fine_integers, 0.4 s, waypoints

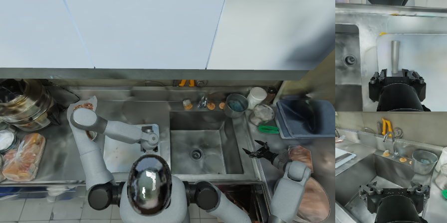R 308 -570 217, 70 43 -57, 52 -86 -1, 102. L 308 46 62, 11 1 -99, -5 100 0, 47. Camera -97 -39 1279, 52 -2 -86, -1 -100 2
30785,-56979,21692,-24815,-6882,-13013,10180,30808,4562,6206,-817,30298,76,4711

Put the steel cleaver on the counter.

30785,-56979,21692,-24815,-6882,-13013,10180,30782,4736,3094,-853,30303,89,4848
